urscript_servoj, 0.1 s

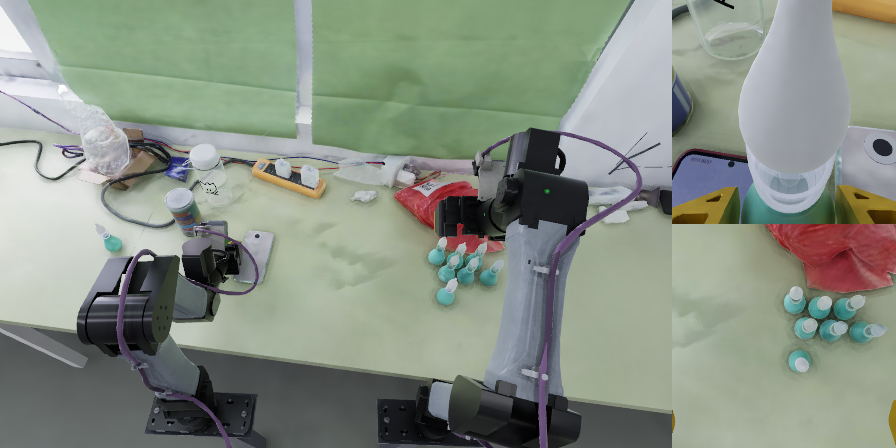R joints -13 77 98 -83 -7 -11, 276 -272 323, 48 2 -88, 0 -100 -2, 93. L joints 4 98 20 51 2 0, 378 251 56, 89 3 -46, 4 -100 1, 38. Camera -114 -37 871, 57 1 -82, 3 -100 1
servoj([-0.2238, 1.3497, 1.7186, -1.4550, -0.1222, -0.1886]) # right
rq_move(0) # right
servoj([0.0693, 1.7120, 0.3455, 0.8897, 0.0296, 0.0010]) # left
rq_move(151) # left

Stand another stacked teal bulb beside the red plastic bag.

servoj([-0.0507, 1.6682, 0.3413, 0.9119, 0.0193, 0.0030]) # left
rq_move(157) # left
